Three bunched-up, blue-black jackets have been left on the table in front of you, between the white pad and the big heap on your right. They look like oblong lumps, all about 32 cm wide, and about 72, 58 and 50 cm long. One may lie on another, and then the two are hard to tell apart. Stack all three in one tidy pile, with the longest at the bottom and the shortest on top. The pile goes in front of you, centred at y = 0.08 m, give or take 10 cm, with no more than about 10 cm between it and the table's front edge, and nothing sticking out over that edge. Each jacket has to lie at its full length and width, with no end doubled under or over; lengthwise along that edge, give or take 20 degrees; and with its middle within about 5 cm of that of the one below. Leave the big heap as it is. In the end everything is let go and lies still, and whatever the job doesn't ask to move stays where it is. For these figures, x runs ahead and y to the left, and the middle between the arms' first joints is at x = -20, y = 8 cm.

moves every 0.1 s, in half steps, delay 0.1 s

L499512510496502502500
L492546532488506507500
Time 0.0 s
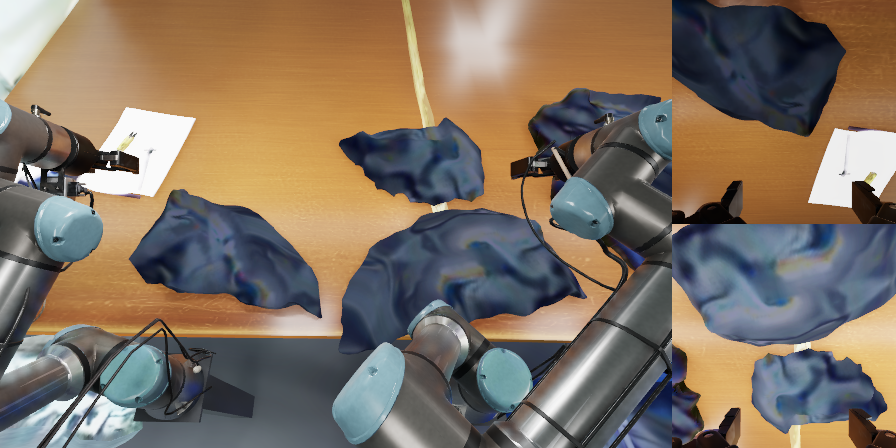C558 R610644373501588548400500502087 L389647377500588547400500501088

L479600565477514513500
L459662594463522518500
L435726611449530519500
L442694589457524514500
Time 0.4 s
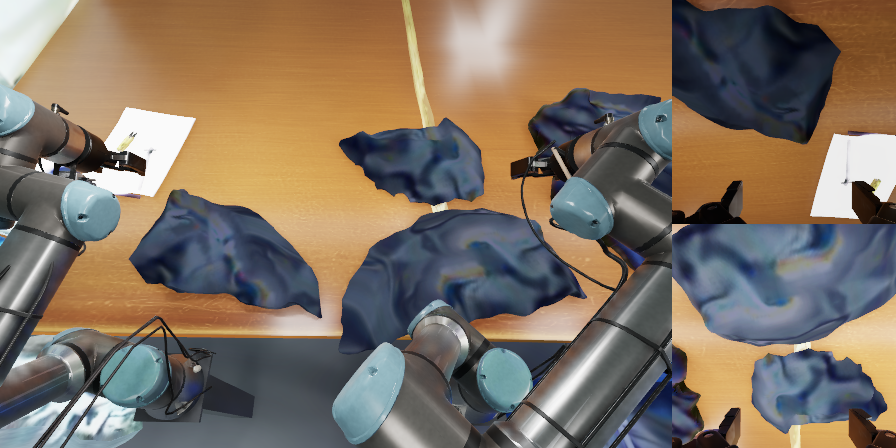C558 R610644373501588548400500502087 L386660386497593537400494507088

L424730582450528510500
L409752563448528505500
L424706544460524502500
L415720528458524498500
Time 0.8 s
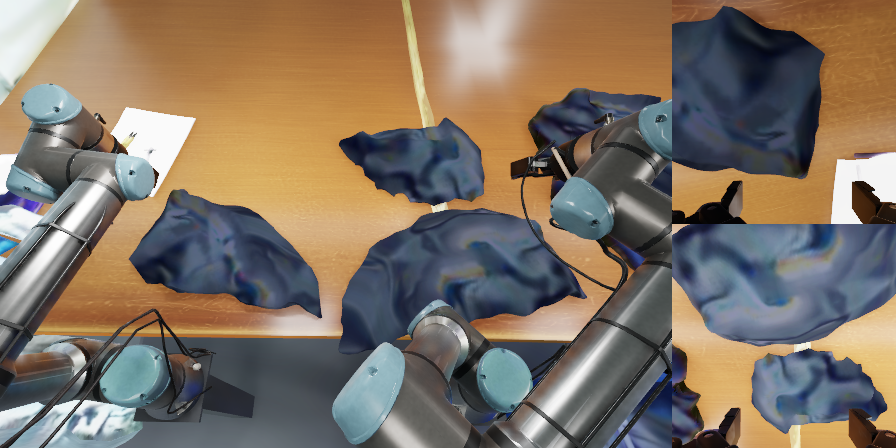C558 R610644373501588548400500502087 L377687395496598517402493520088

L421706512462522494500
L432674503470518494500
L452626498478512495500
L470578498486508497500
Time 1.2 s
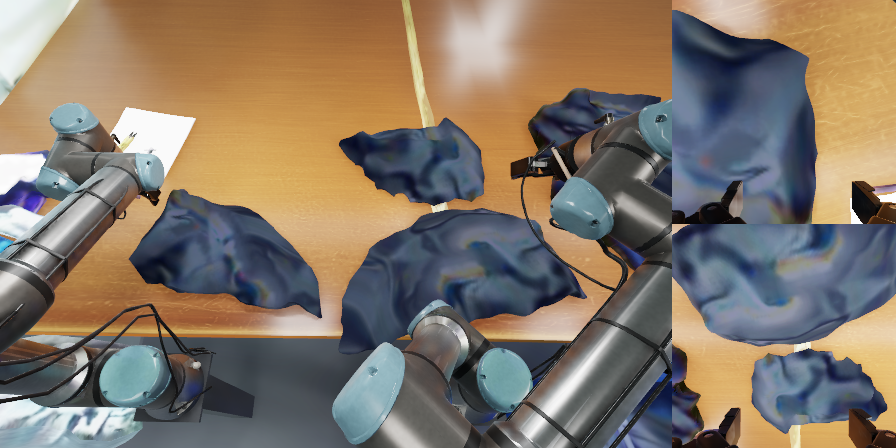C558 R610644373501588548400500502087 L368710397499600503404498529088

L484542497492504498500
L492522498
L496510500
L498504500
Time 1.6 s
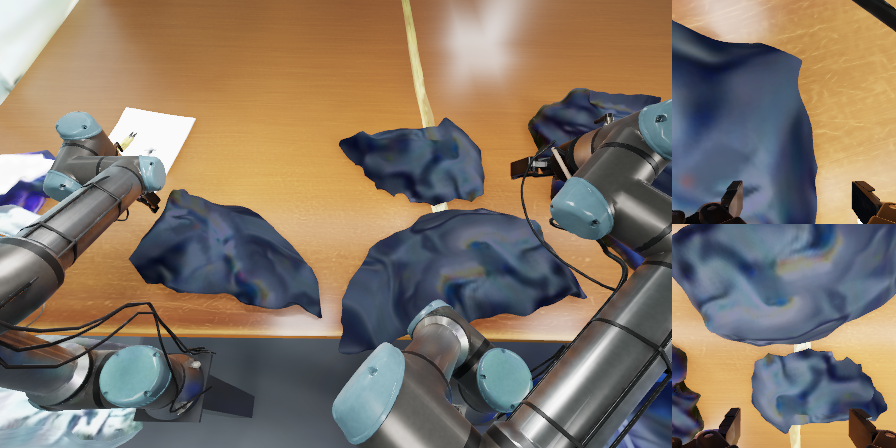C558 R610644373501588548400500502087 L366715397500600500405500531088

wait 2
R498502502
R490504508498500504500
R479510517496500506500
R463518528495502510500
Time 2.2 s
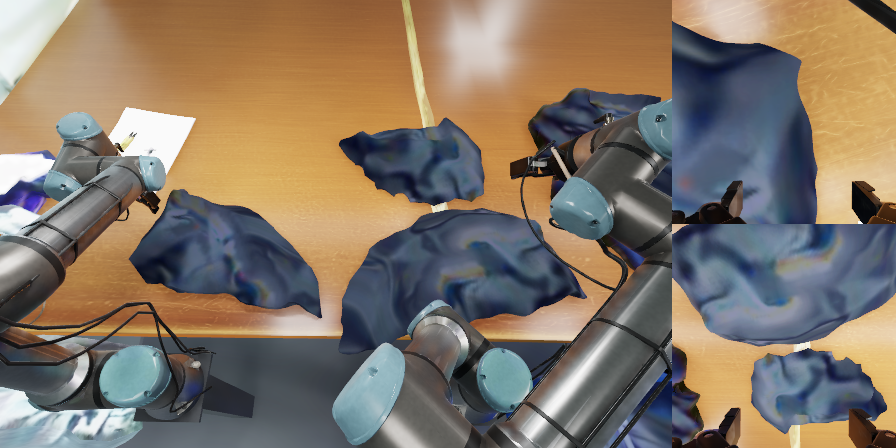C558 R609644373500588547400500502087 L366715397500600499405500531088

R446524541491502514500
R427532552487504519500
R407540563483504521500
R383550570481506523500
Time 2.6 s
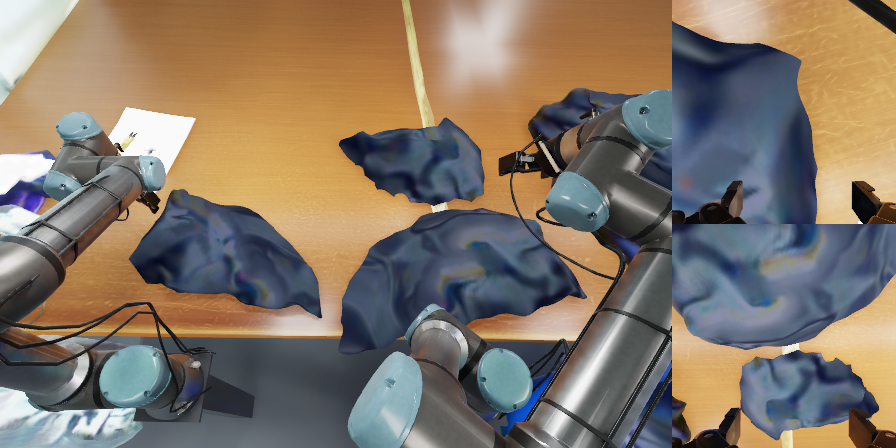C558 R602648378495590543400493503087 L366715397500600499405500531088

R359560573477506523500
R335570572473508523500
R311582568471510521500
R287592561467510518500
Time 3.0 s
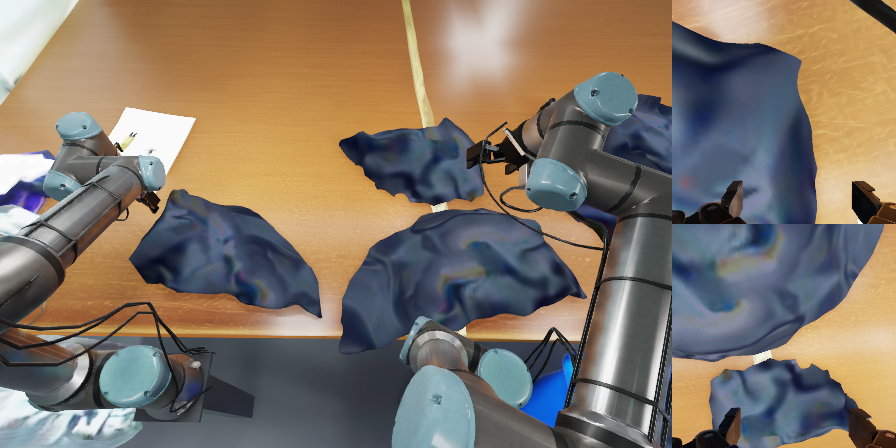C558 R585655387487593535402484507087 L366715397500600500405500531088

R264602548467510514500
R311580531474508509500
R297586516474508505500
R282594499472510501500
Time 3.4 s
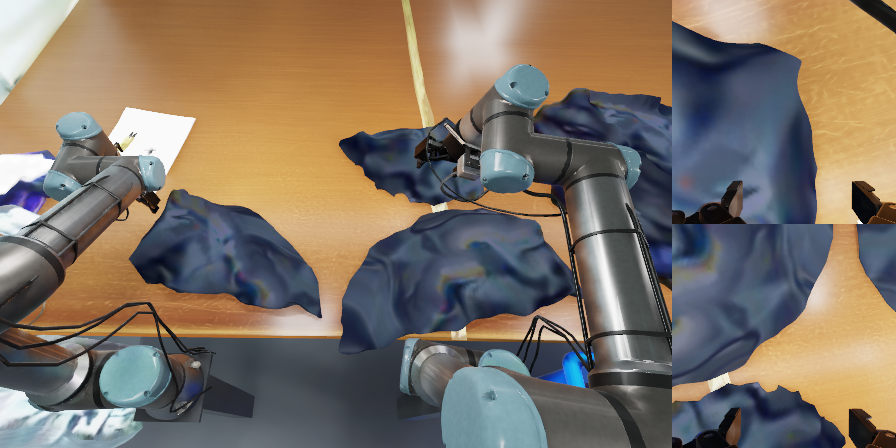C558 R560666392483596523403479513087 L366715397500600500405500531088

R253608480472510497500
R301588480478508497500
R286596461478508495500
R277604439480510493500
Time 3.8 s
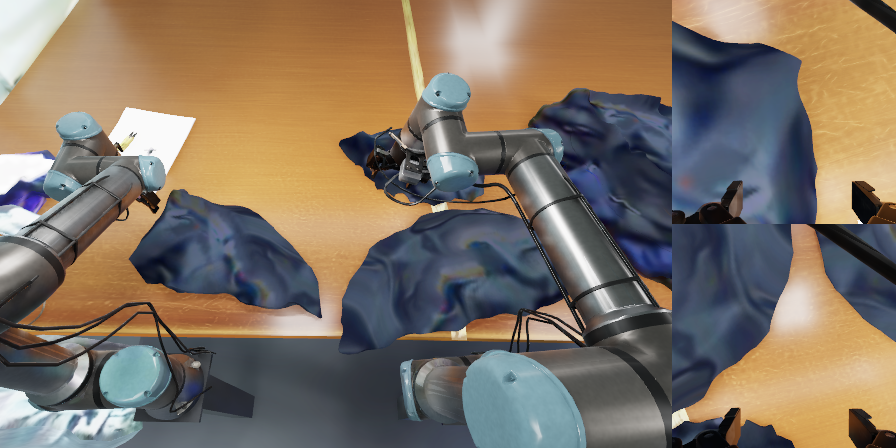C558 R534678391484598513404481519087 L366715397500600500405500531088

R323582447484508493500
R308594428484508491500
R301600408485508489500
R290612384485510487500
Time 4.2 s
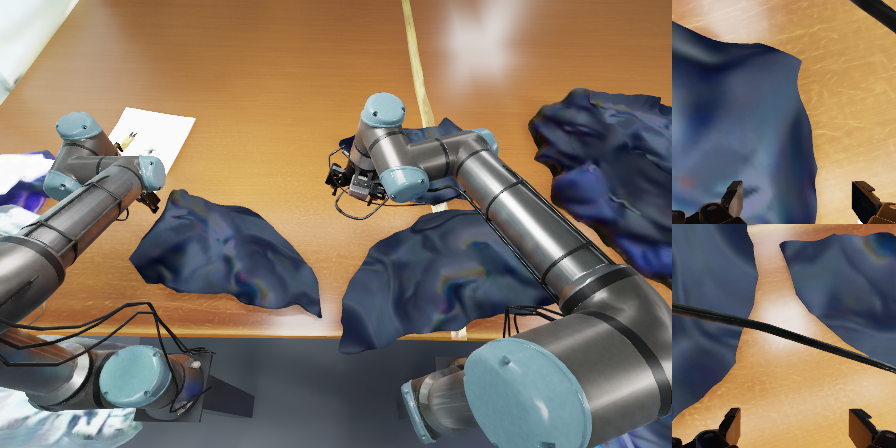C558 R511689383487599506404486524087 L366715397500600500405500531088

R333590402489508489500
R336592390491508486500
R348590381493506486500
R351592373495506486500
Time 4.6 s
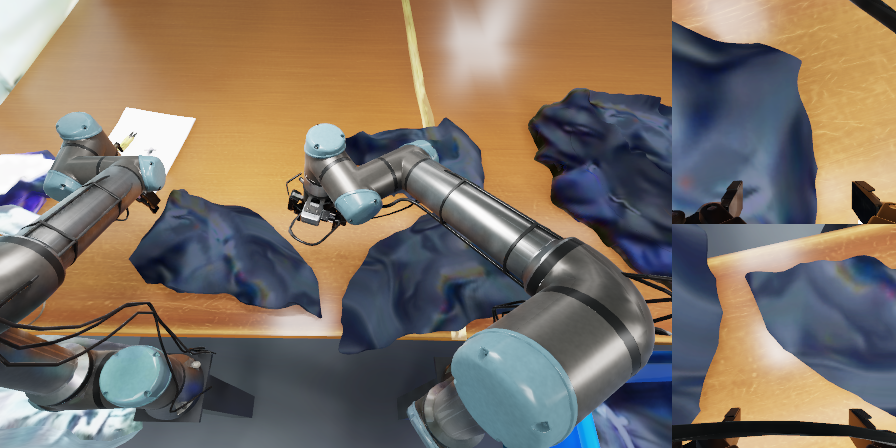C558 R489701370493600501404493527087 L366715397500600500405500531088

R359590369497506486500
R380582378497506488500
R403568397499506490500
R430550421500504494500
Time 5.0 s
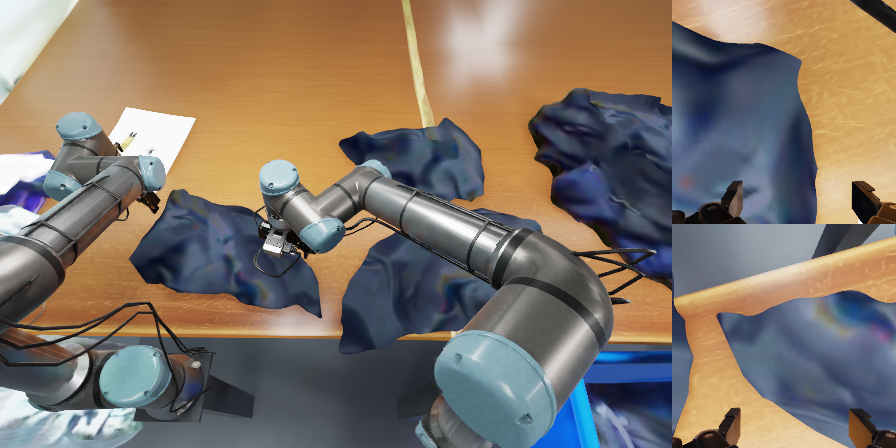C558 R473711355498600500405499530087 L366715397500600499405500531088

R455532450
R475518471
R485510487
R494504494
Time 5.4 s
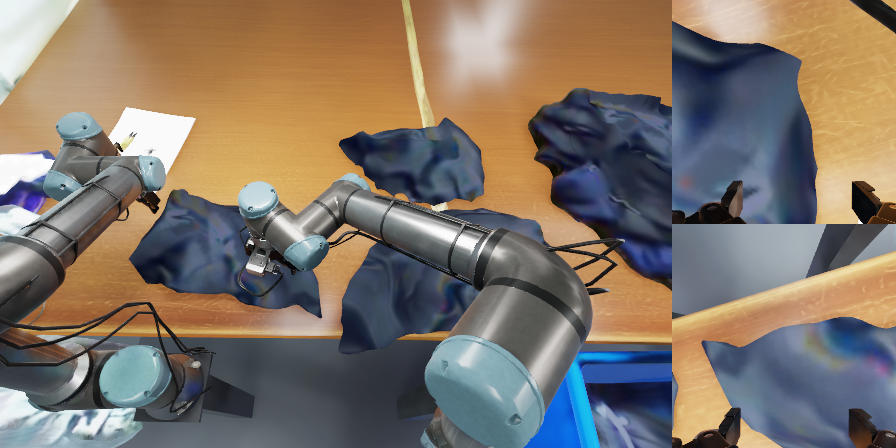C558 R468715349500600500405500531087 L366715397500600499405500531088

R496502498
hold
hold
hold
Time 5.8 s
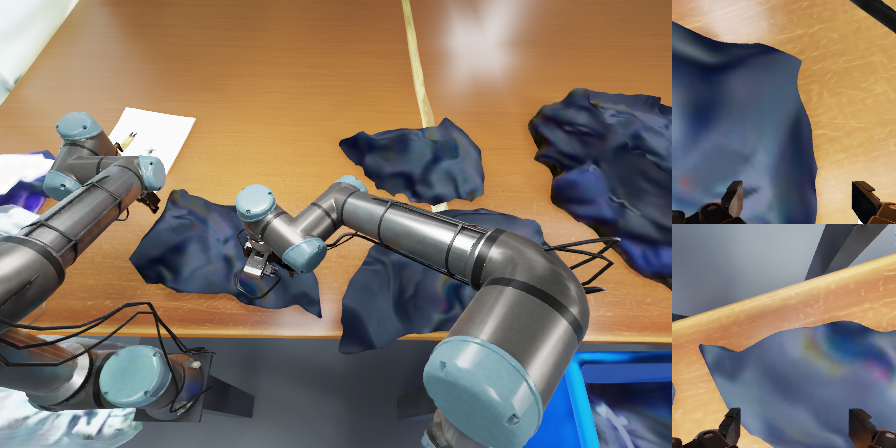C558 R468716349500600500405500531087 L366715397500600499405500531088

hold
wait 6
R500510498500500500493 L500512500502500500493
R502522498500502500493 L502524502502500500493
R502532498500502500493 L502536502502500500493
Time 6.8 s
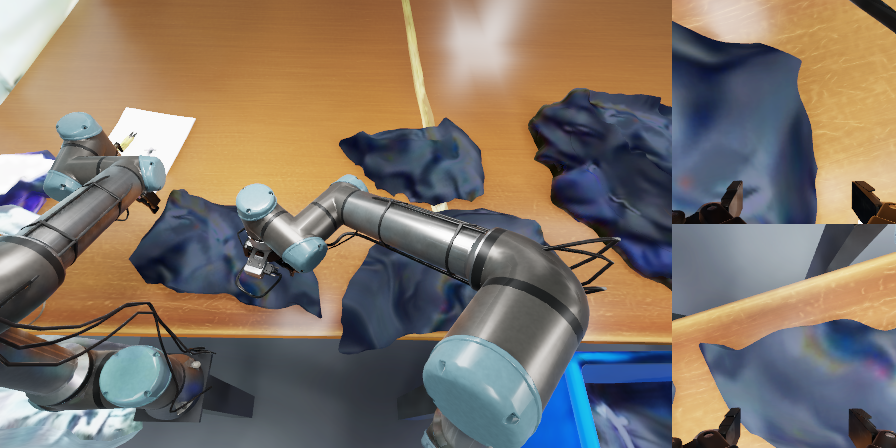C558 R468716349500600500405500531087 L366716397500600500405500531088

R502544498 L502544502
R502548498 L502548502
R502546498 L502544502
R502544498500502498494 L502542502500500498494
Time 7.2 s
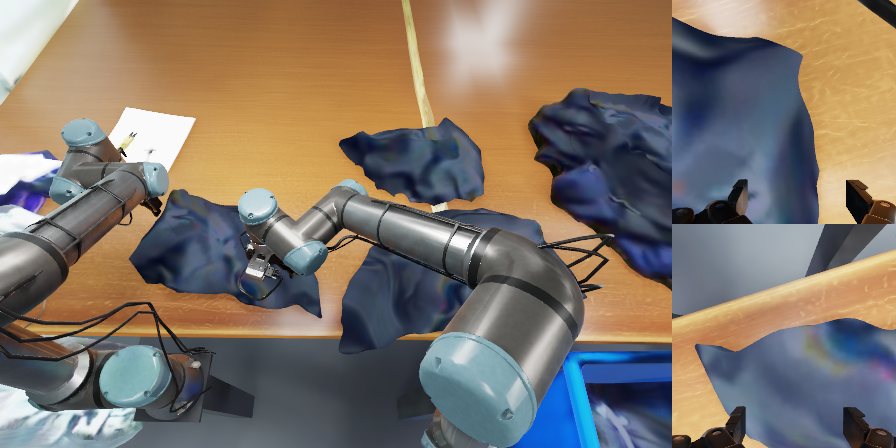C558 R468720349500600500405500531080 L366721397500600500405500531081

R502542500500502498494 L502540502500500498494
R502540500500502498494 L502538502500500498494
R502538498 L502536500
R500536498 L502532500
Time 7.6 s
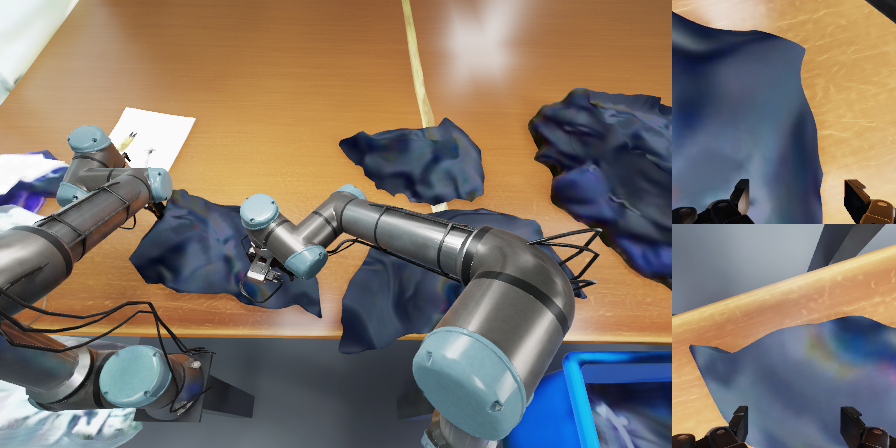C558 R468725349500600500405500532074 L367725397500600500405500531075

R500534498 L502530500
R500532498500502500500 L502528500
R500528498 L500524500
R502524498 L500522500
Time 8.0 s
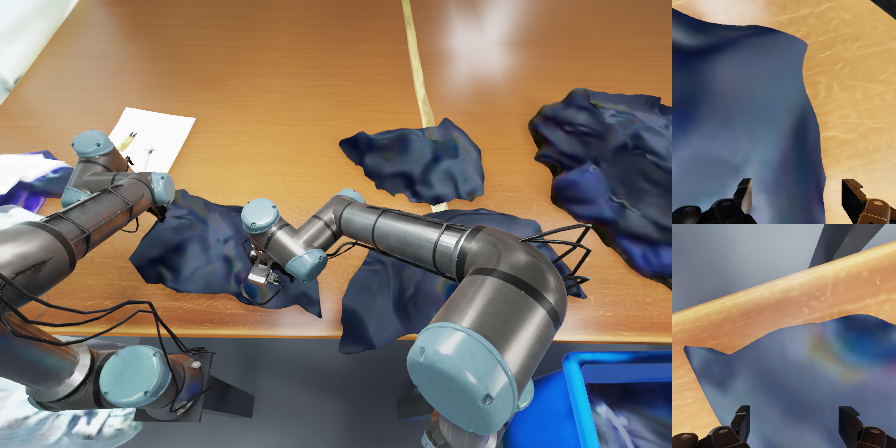C558 R468728349500600500405500532075 L367729397500600500405500531075

R502522498 L500520500
R502522498 L500518500
R500520498 L500516500
R500520498 L500514500
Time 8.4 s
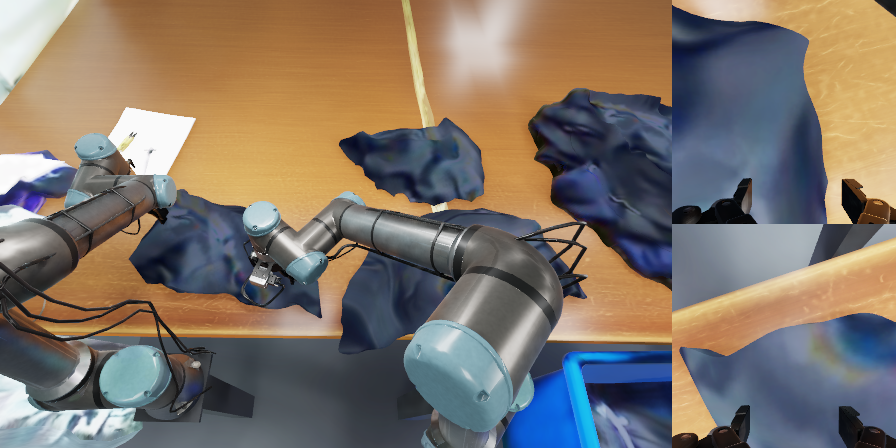C558 R468730349500600500406500533075 L367731397500600500405500531075

R500518498 L502514500
R500516498 L502512500
R500516498 L502512500
R500514498 L502510500
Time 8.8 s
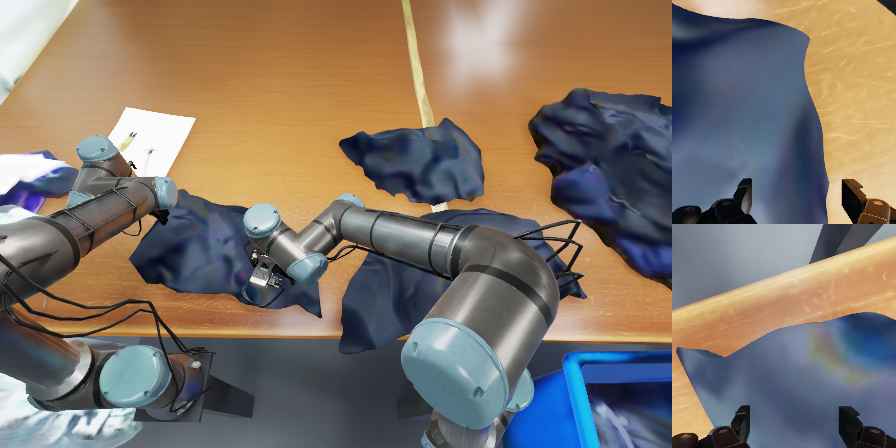C558 R468732349500600500406500533075 L367733397500600500405500531075

R500514498 L500510500
R500514498 L500510500
R500514498 L500510500
R500514498 L500510500
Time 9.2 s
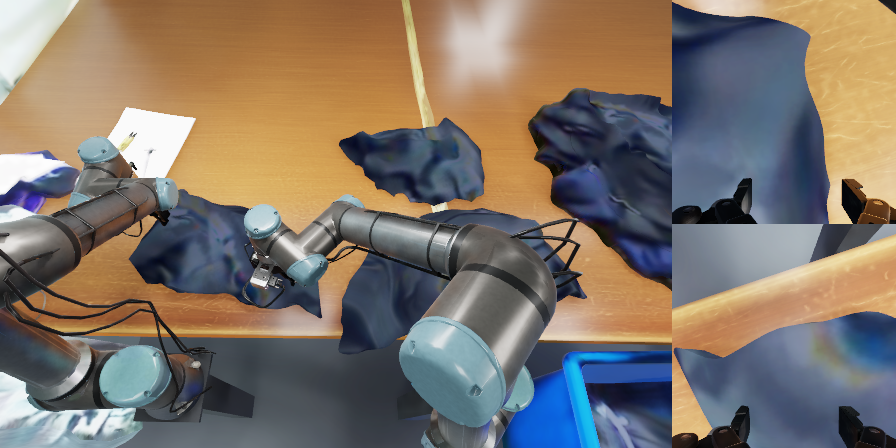C558 R468733349500600500406500533075 L367734398500600500405500531075

R500514498 L502508500
R500514498 L502508500
R502514498 L502508500
R502512498 L502510500
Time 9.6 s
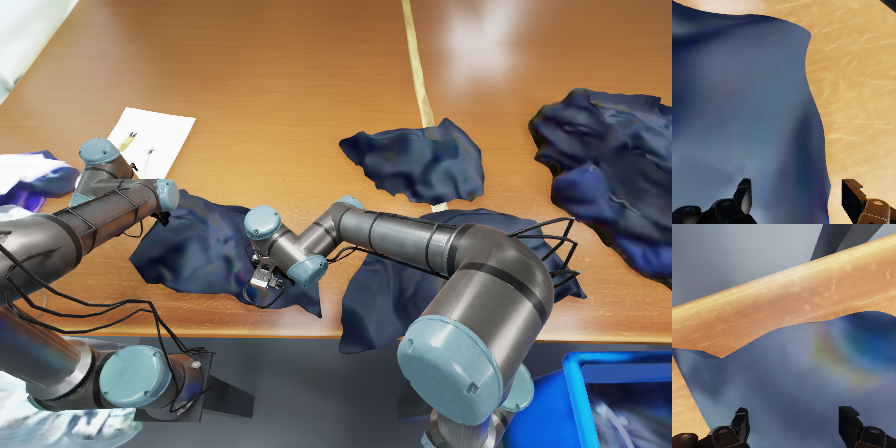C558 R468734349500600500406500533075 L367735398500600500405500531075

R502512498 L502508500
R500510498498500500460 L500506500500500500460
R500508498498500500460 L500504500500500500460
R500506500500500500460 L500502500500500500460
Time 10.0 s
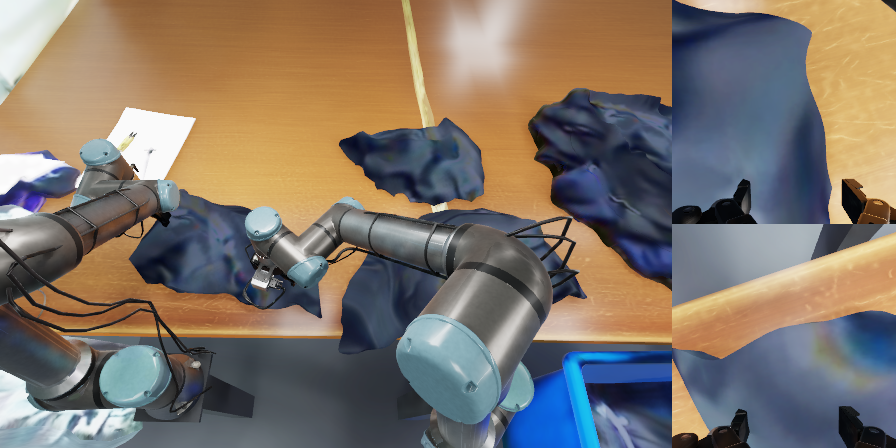C558 R468735349500600500406500533075 L367735398500600500405500531075

R500506500 L500502500
R500504500500500500460 L502502498500500500460
R504506498500500498460 L500502498500500500460
R508508494498500496462 L500498498500500502461
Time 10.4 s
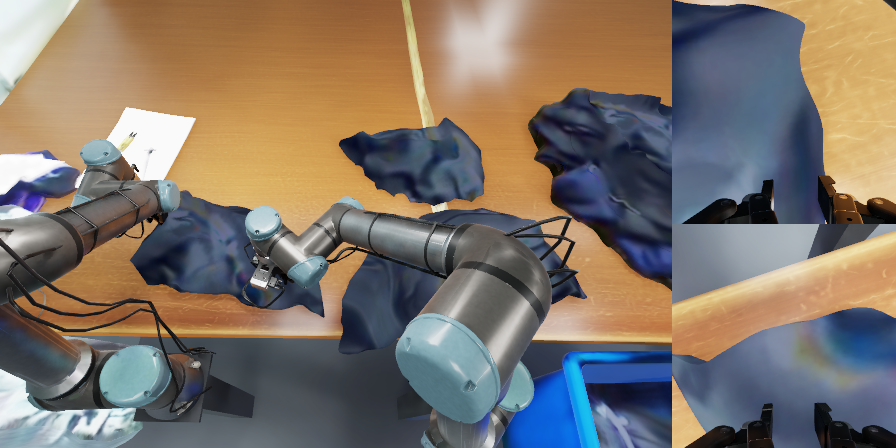C558 R467734349499600501406498533035 L368736397501600500405501531036

R510508494498500496464 L502494494500500502464
R512510491498500496469 L502492494500500502468
R515512489496500494477 L503486490500500504471
R515510489498500496478 L507482488500500504471
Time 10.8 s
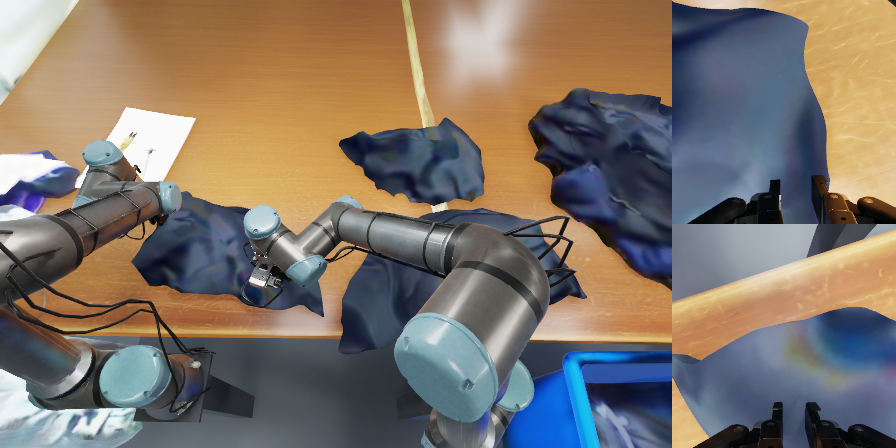C558 R467734350499600501406499533022 L369736396501600500405501531029

R512508491498500498478 L505484490500500502472
R512508493498500498478 L506488494
R508504496 L504492498
R506502496 L502494500
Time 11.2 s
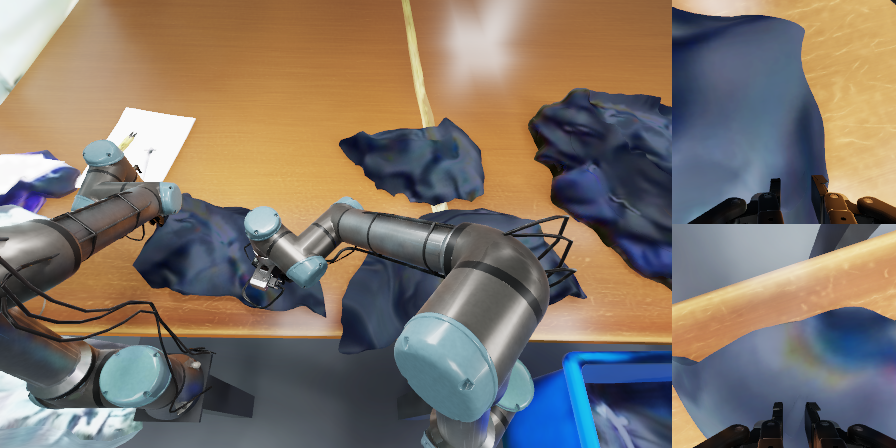C558 R467735349499600500406499533021 L370734395500600500405500532028

R506502496 L500496500
R506502496
R506502496
R506502496
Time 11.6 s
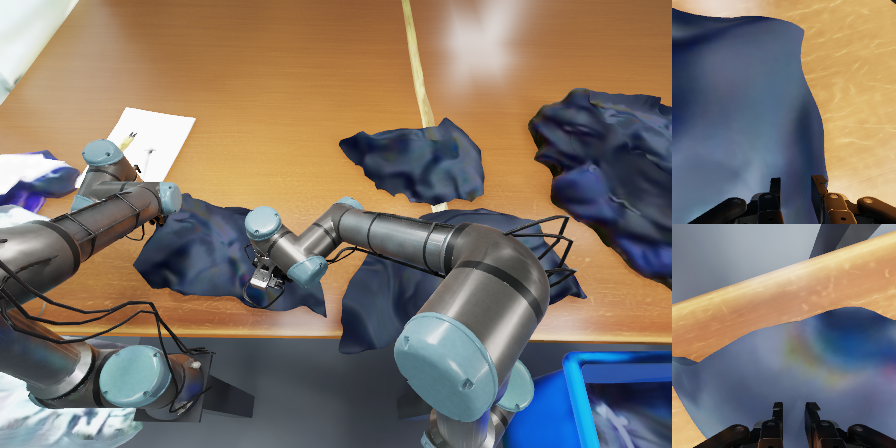C558 R468735349499600500406499533021 L370734395501600500405501531028

R504502496
R504502496
R504502496
R504502496
R504502496
R504502496
R504502496
R504502496
R504502496
R504502496
R504502496
R504490496 L500488500
R504478498 L502476500
R502466498 L502464500
R502456498 L502456500
R500452498 L502452500
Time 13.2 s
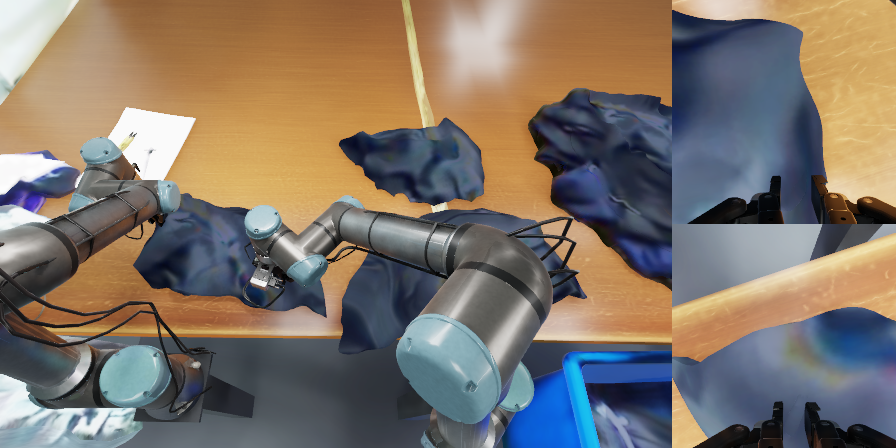C558 R468733349500600500406500533021 L370731395501600500405501531028

R498448500 L502450500
R498448502 L502450500
R498446502 L502450500
R498446504 L504450500
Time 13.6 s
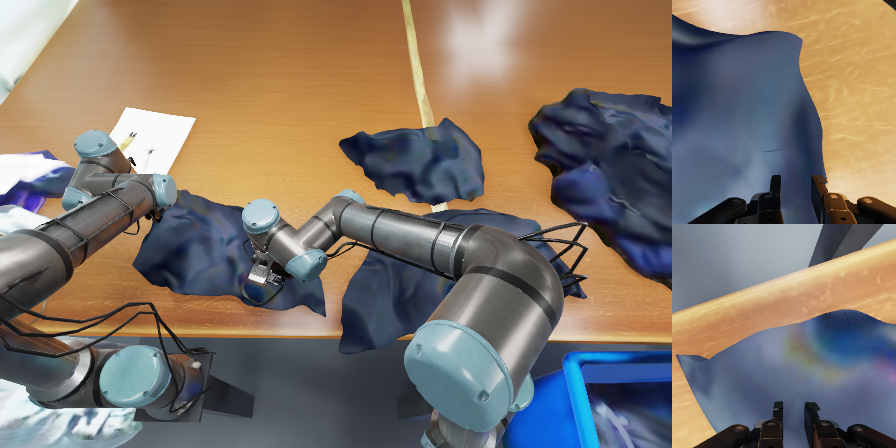C558 R468727349500600499406501533021 L370725395501600500405501531028

R498444504 L504450500
R498450504 L504456500
R500452506 L504456504
R501452510 L504456506
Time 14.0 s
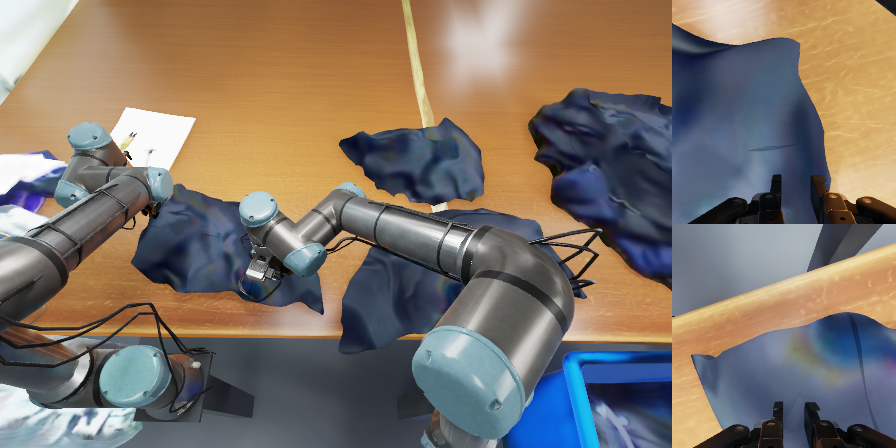C558 R468721349500600499406500533021 L370719395501600500405501531027

R503450512 L504454508
R503448514 L504454508500498500490
R503448514 L504452508
R503448514 L504452508
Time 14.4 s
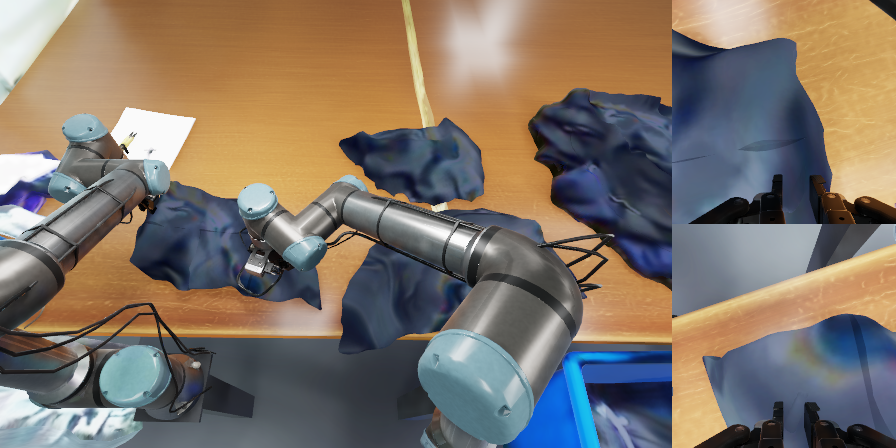C558 R468716351500600500406500533021 L370714396501600500405501531025

R503448514 L504452508
R503446514 L504452510
R501456510 L504462508
R503460518500498500490 L507466512
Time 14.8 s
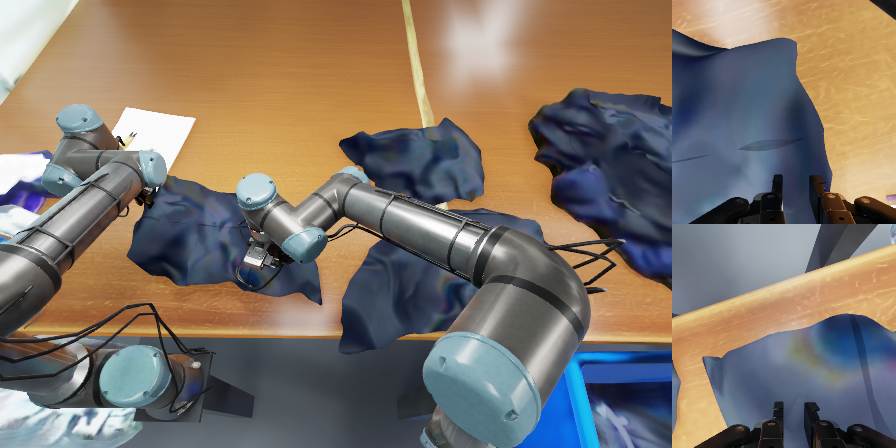C558 R469711352500600499406500533021 L370709398501600500405500530025

R505466524 L507470518
R505466530500496500490 L507470522500498500490
R508466536 L507472526
R508466538 L507472528
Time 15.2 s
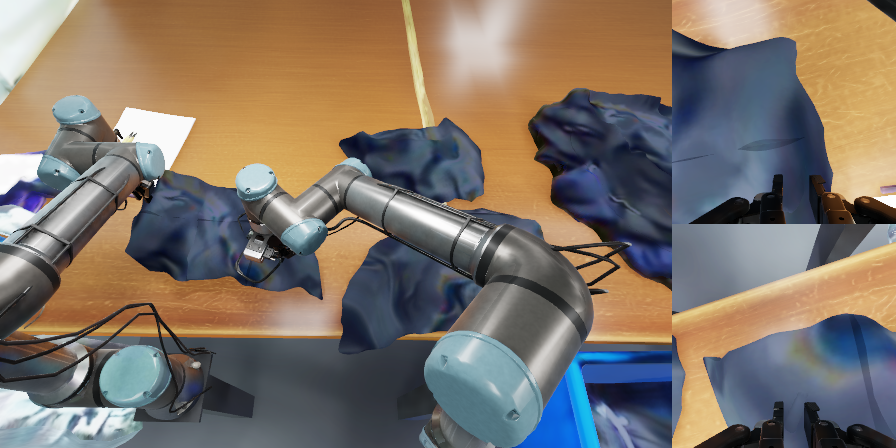C558 R469707355500600499405501532021 L371705400501600500405500530025

R508466538502496500490 L507474530
R508468540 L507472530500498500490
R508470538 L507474528
R510478540500496500490 L509480530500496500490
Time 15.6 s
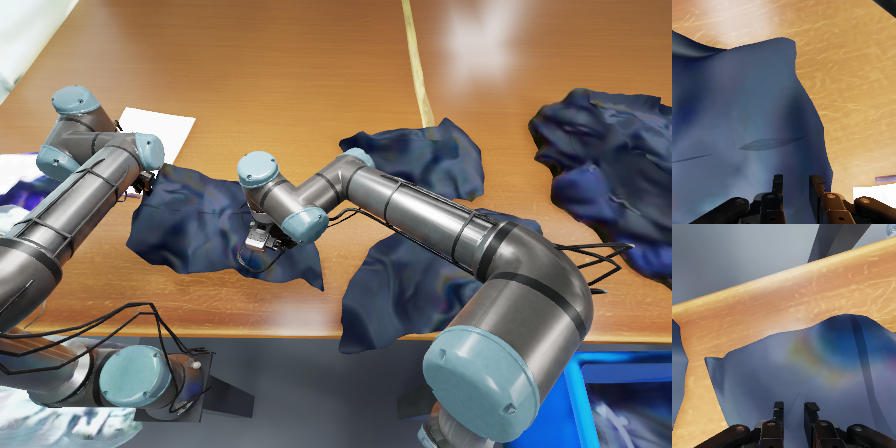C558 R470703360500600500405500531020 L372701403501600501404500529025

R510484542 L510488532
R510490546 L510494534
R510494548500496500490 L510498536498496500490
R510496548 L510498536
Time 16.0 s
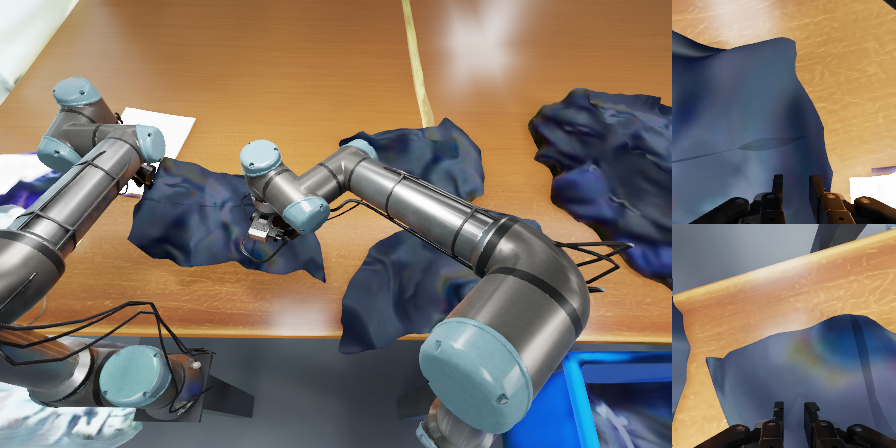C558 R471701365500600500404500530020 L372700407501600501404500527025

R510496548 L510500536
R510496548500496500490 L510500538
R510496548 L510500538500498502490
R508498538 L507500530
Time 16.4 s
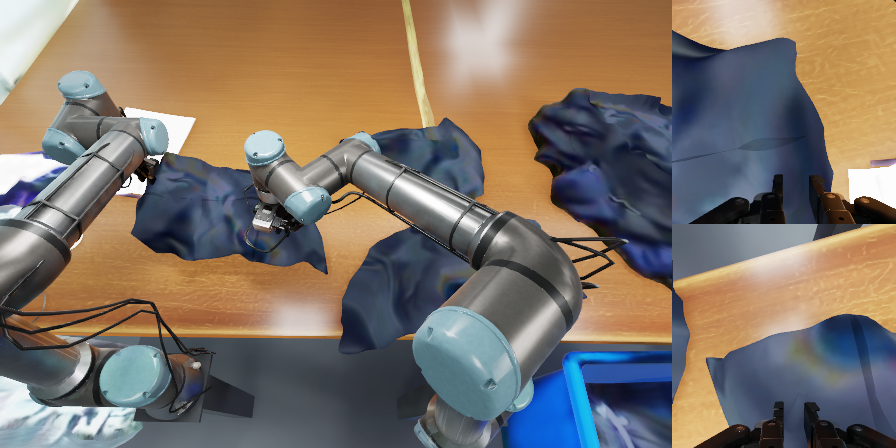C558 R473701371500600500404500528020 L373699412501600500403500526025

R508498538500496500490 L507500530500498502490
R508498540 L507502530
R510498544 L508502532498496500490
R510498546500496500490 L508502534
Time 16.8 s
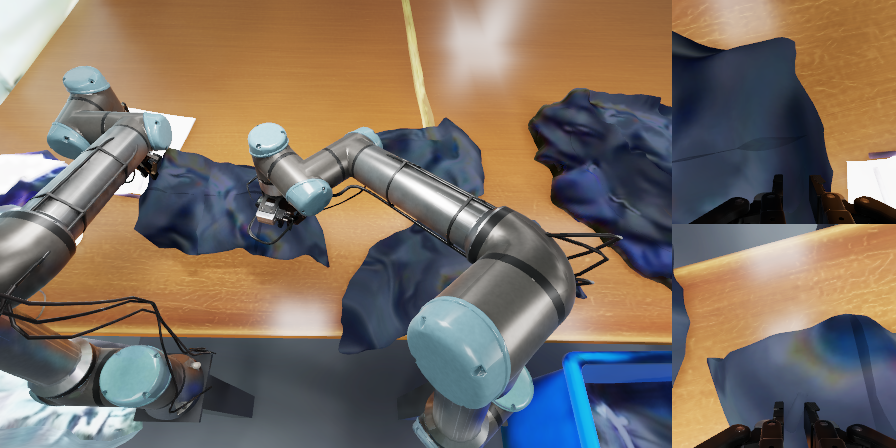C558 R474701376500600500404500527020 L374699416500600501403500525025

R510498548 L508502536
R510500548 L508502536
R510500548500496500490 L510502538500498500490
R510500548 L510502538
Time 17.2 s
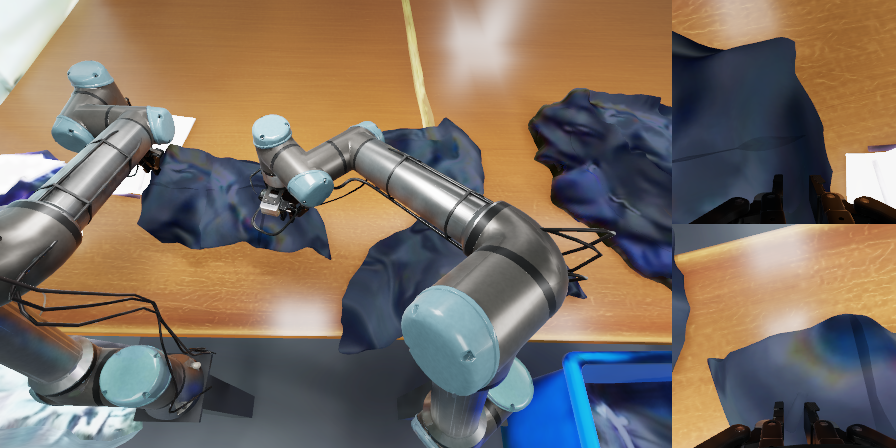C558 R475701381500600500403500526020 L374699420500600500403500524025

R508498538 L509502530
R508498538500496500490 L509502530500496500490
R508498540 L507502530
R510500544 L508502532
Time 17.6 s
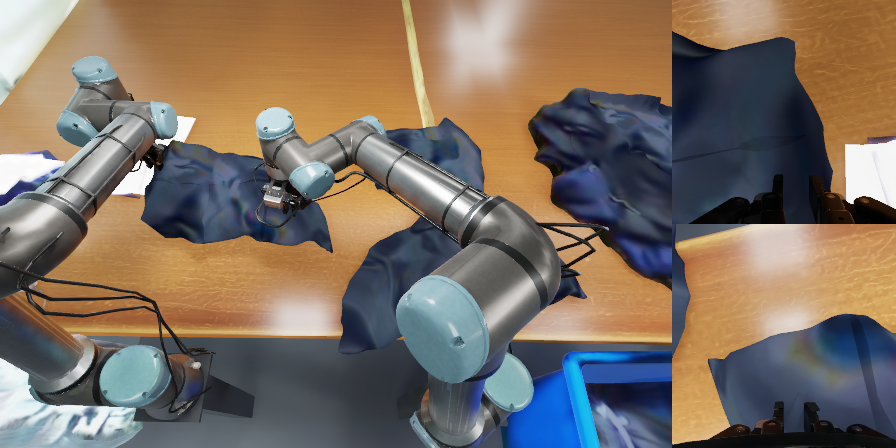C558 R476701386500600500403500524020 L375699424500600501403500523025

R510500546500496498490 L508502534
R510500548 L510502536498498500490
R510500548 L510502536
R512500549500496500490 L510502536498496500490
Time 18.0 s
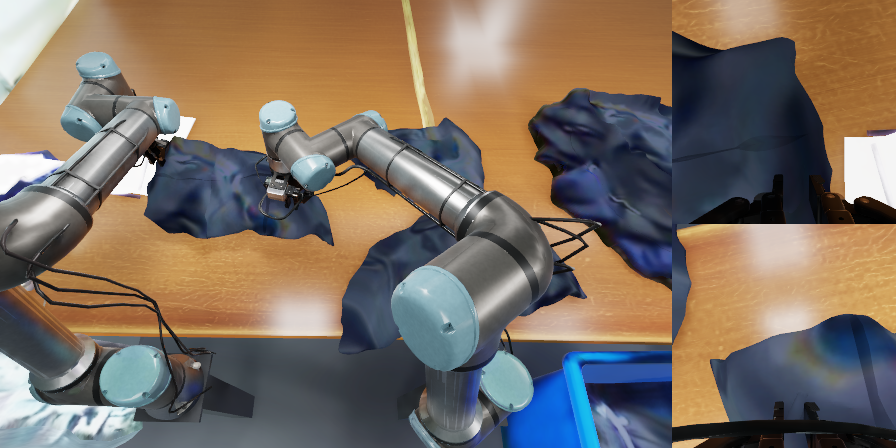C558 R477701392501600500403501523020 L376699428500600501402500522025

R512500549 L510504536
R510500540 L507504528
R508500538500496500490 L507504530
R508500538 L507504530500498500490
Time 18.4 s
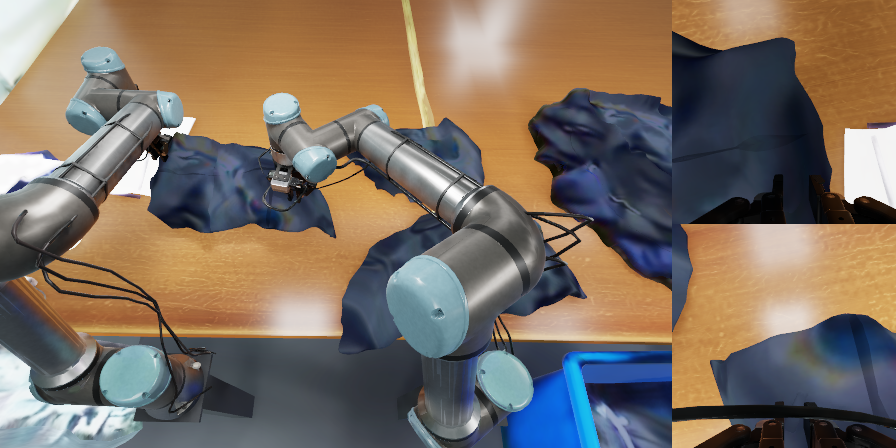C558 R479701397500600500402500522020 L377699432500600500402500520024

R508500542 L510504532
R510500546500496500490 L510504534500496500490
R510502548 L510504536
R512502547 L510504536
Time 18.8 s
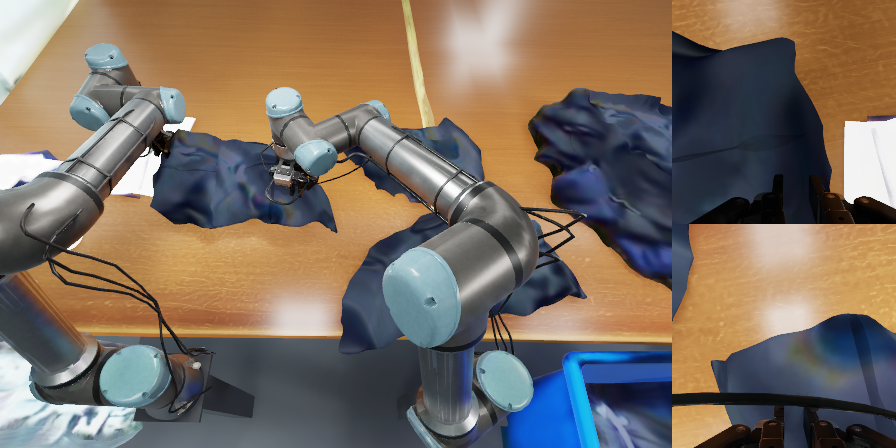C558 R480701402500600500402500521020 L377700436500600501402500519024

R510502548498496500490 L510504538
R510502548 L510506538498496500490
R508500538 L509504530
R508502538500496500490 L509506530
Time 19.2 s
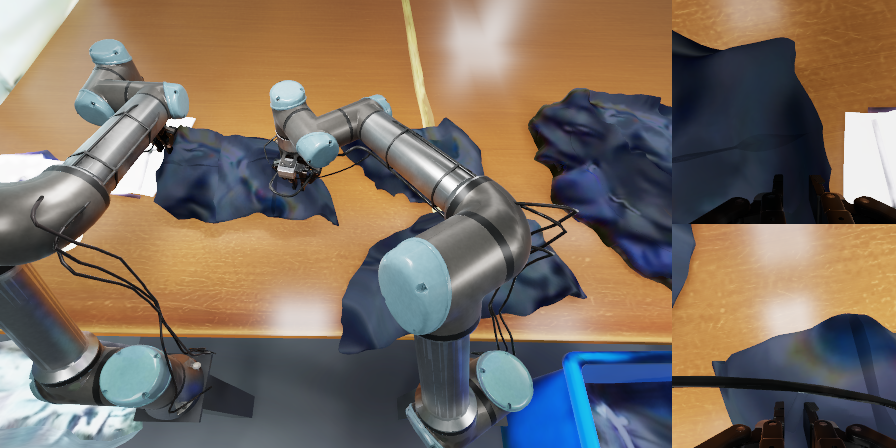C558 R481701408500600500402500519019 L378700441500600501402500518024

R508502540 L509506530
R510502542 L510506532
R510504546500496500490 L510506534500498500490
R510504548 L510506536
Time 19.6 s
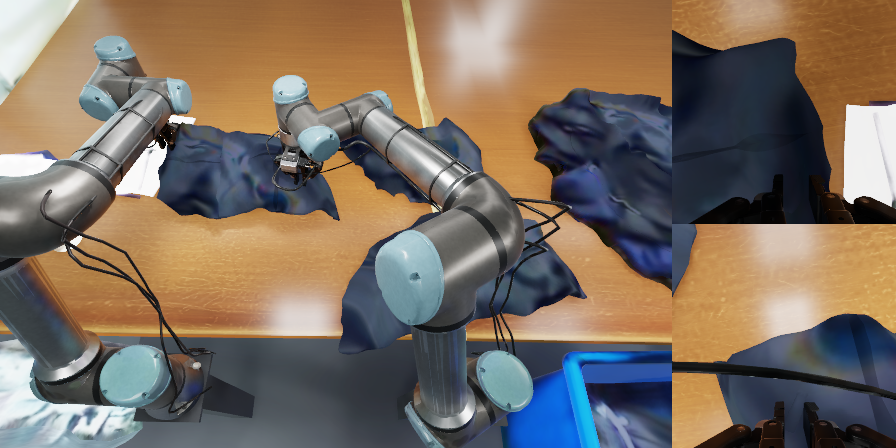C558 R482702413500600500402500518019 L379700444500600500401500517024

R510504548 L510506536
R510504548500496498490 L510506536500496500490
R510504548 L510508536
R510502540 L507506528
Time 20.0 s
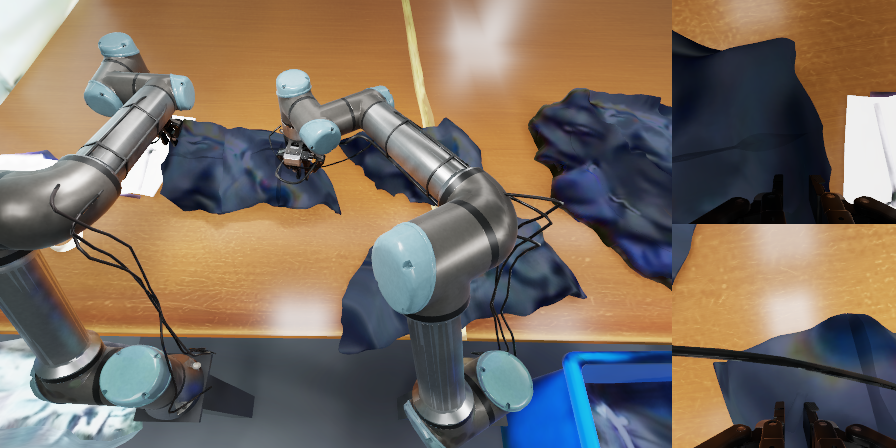C558 R483702418500600500401500517019 L380701449500600501401500515024

R510502540 L507508528
R510504540500496500490 L507508530
R510504542 L510508532498498500490
R510506546 L510508534
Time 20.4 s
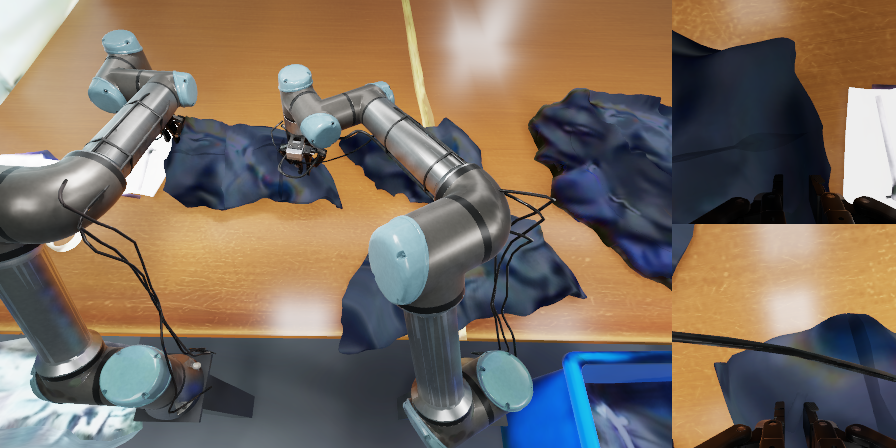C558 R484703423501600500401501515019 L380701452500600501401500514024

R510506548 L510508536498496500490
R510506548500496500490 L510508536
R510506548 L510510536
R510506548 L510510536500496500490
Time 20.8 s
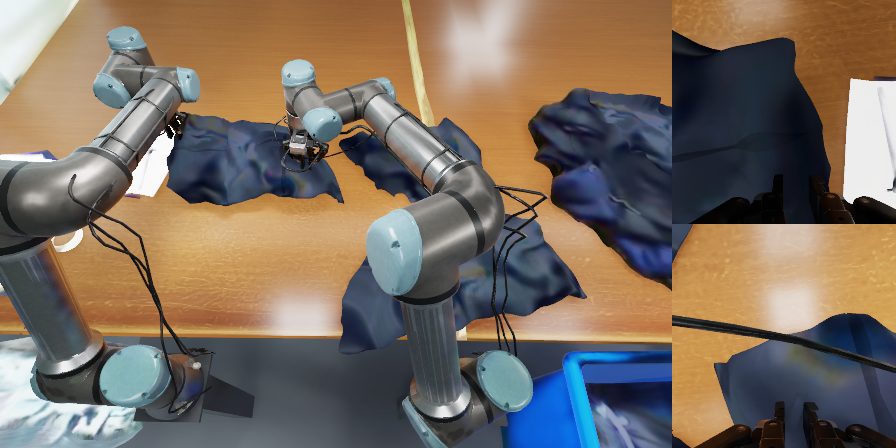C558 R485704429500600500401500514019 L381702457500600500401500513024

R508504538 L509508528
R510504538500496500490 L509508528
R510506540 L509508530
R510506542 L510510532498498500490
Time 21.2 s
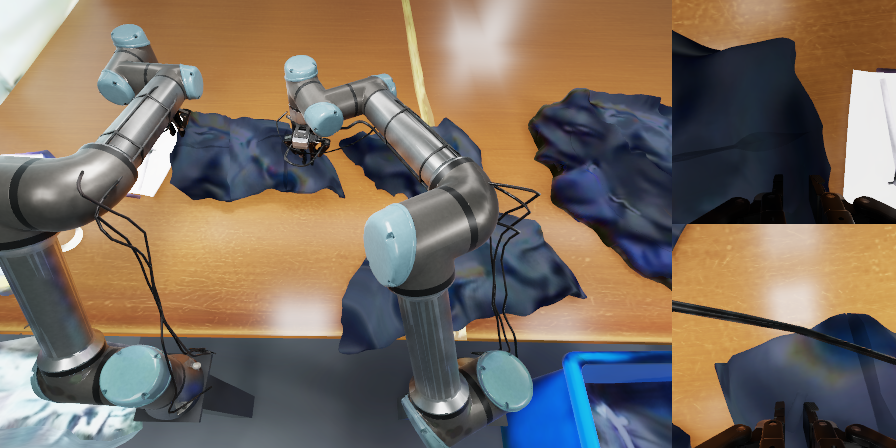C558 R486704434500600500401500513019 L382703460500600501401500512024

R510506546 L510510534
R510506546498496500490 L510510536498496500490
R510506548 L510510536
R510508548 L510510536
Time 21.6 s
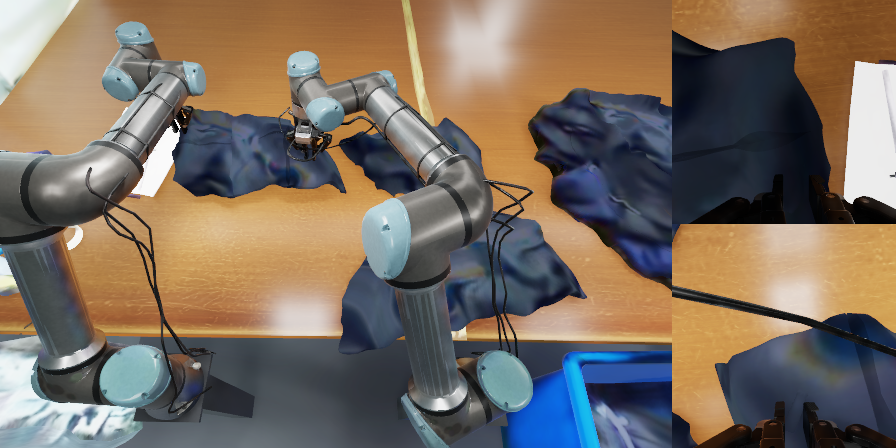C558 R488705439500600500401500512019 L383704465500600500401500511024

R510508548500496498490 L510510536
R508506538 L507510528
R508510538 L507512528500498500490
R510512538500496500490 L507516526
